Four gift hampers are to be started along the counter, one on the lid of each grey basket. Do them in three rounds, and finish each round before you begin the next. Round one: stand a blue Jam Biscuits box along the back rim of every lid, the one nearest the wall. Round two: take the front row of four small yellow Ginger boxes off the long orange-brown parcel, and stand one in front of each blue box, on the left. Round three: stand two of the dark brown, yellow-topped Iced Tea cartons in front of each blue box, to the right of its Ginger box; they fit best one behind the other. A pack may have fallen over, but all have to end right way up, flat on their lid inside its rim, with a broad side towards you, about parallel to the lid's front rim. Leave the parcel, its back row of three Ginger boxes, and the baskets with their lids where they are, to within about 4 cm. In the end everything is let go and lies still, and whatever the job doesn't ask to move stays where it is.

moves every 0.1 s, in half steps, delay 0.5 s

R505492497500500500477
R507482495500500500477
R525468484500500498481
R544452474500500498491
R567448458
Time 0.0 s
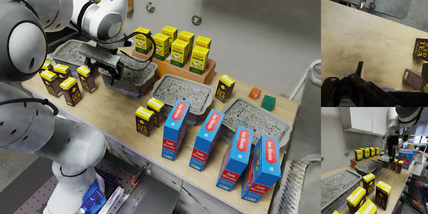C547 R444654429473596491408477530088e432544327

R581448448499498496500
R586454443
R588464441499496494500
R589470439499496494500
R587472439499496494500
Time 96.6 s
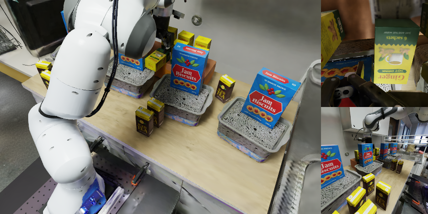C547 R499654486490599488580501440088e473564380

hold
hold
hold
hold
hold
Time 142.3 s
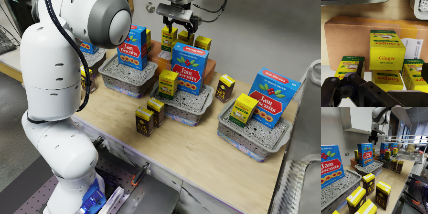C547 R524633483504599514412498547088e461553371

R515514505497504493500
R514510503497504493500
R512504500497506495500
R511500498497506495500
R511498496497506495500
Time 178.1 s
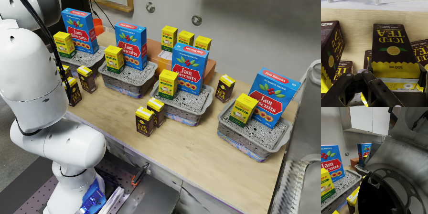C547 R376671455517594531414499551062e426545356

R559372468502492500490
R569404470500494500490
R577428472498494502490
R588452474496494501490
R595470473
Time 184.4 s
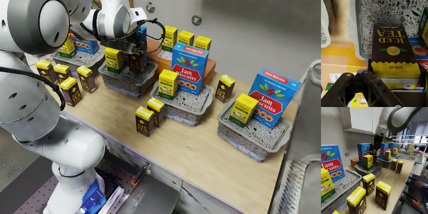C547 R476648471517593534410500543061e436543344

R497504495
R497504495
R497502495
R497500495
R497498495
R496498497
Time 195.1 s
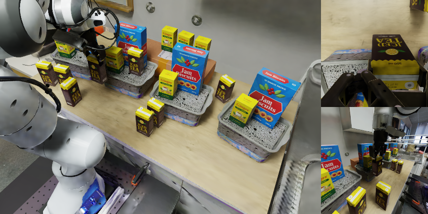C547 R436647453508599507414503551061e428543335

R579480513504494501490
R573484524504494501490
R561490532504496499490
R547500540504496501490
R535506541504496501490
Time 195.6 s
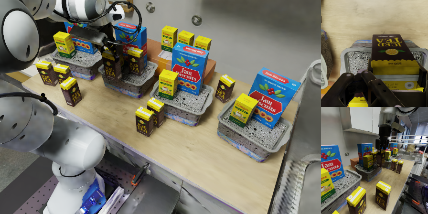C547 R453640449507599508412502547061e428544330

R527508540504496501490
R522506535
R521504530
R519500528
R519500526504498499490
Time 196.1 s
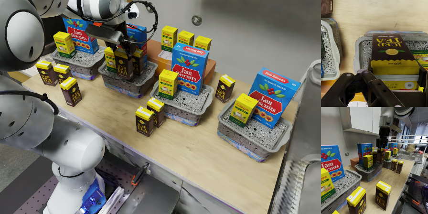C547 R465639451506599509411501545061e430543333

R519498526
R518498524
R513496519
R512494514
R508492512
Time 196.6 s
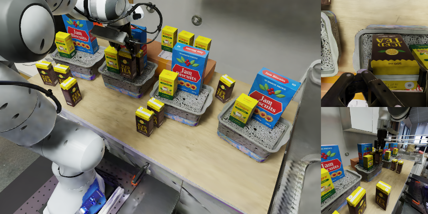C547 R468642455506599510411501545061e432543338

R508492510
R508490510
R508492510
R506492509
R503496507
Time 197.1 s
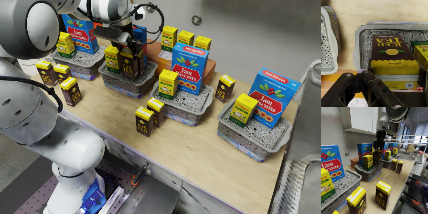C547 R469643457506599510410501545061e433543340

R497498504
R495500503
R494502501
R496500501
hold
hold
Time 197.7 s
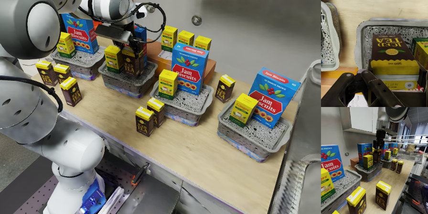C547 R471642458507599512410501544061e434543340

hold
hold
R500504502504502499490
R499508504507504497490
R500520502504504499490
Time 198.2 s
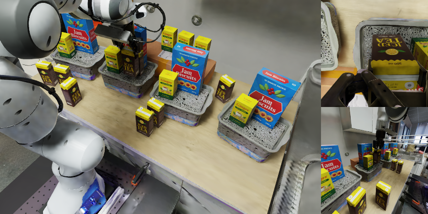C547 R470642459506599512410501544061e434543340

R499530496
R497532493
R497526493
R497524493
R497522493
R497524493
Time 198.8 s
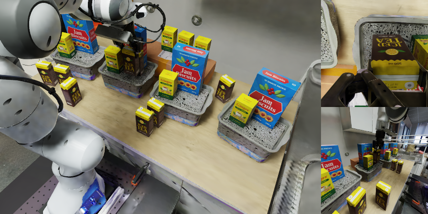C547 R471642460507599514410500544061e434543341

R497524493
R497520493
R497514493
R497510493
R497506493
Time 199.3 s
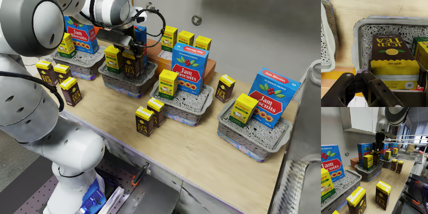C547 R471646460507599514410500544061e435543342

R497506493
R497504493
R497502493
R497500495
R497498495
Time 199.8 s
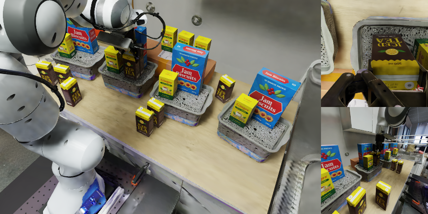C547 R471649460507599514410500544061e435543343

R499496496
R499496496
R501496496
R503498496
hold
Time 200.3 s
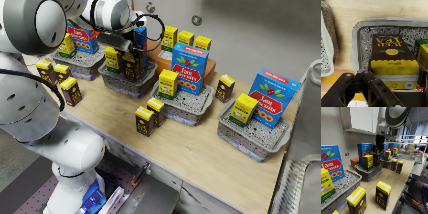C547 R471650460507599514411500545061e435543343

hold
hold
hold
R502500500500500500524
R502500500500500500524
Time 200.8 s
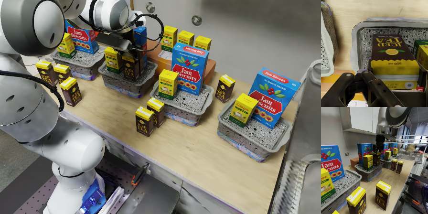C547 R470649459507599514411500545061e435543342

R500500502500500500524
R500500502500500500517
R498504500500500500507
R498508500
R500508500
R500508500
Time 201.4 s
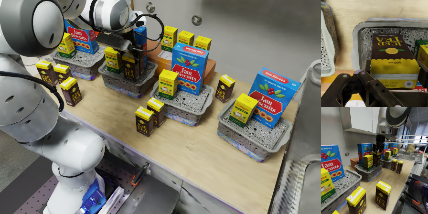C547 R471649459507599514411500546073e435543342

R500508500
R500506500
R500506502
R499504504
R499490504
R500478502
R494452501500504500500
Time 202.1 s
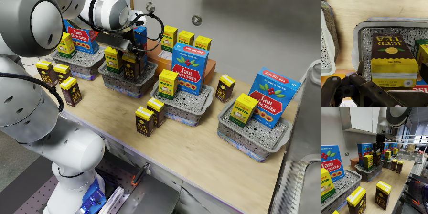C547 R471649459508599514411500545086e434543342

R490430498500508500500
R464422485498524500500
R442422475496538499500
R423444467496548497500
R415464464496552497500
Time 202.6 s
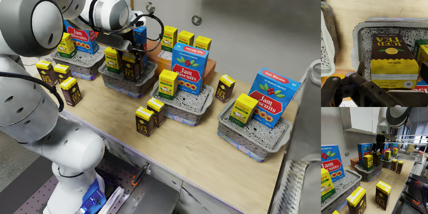C547 R471649459508599515411500546086e434543341

R417484464498554498500
R424498461498556498500
R426508460496556497500
R426512460496556497500
R424512461498558498500
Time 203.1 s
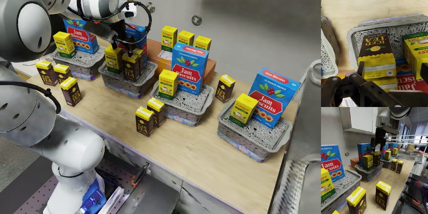C547 R462639459510599514421500561086e430543337

R422512461498558498500
R420514460498558500500
R418514462498558500500
R416514462500560502500
R413516463500560502500
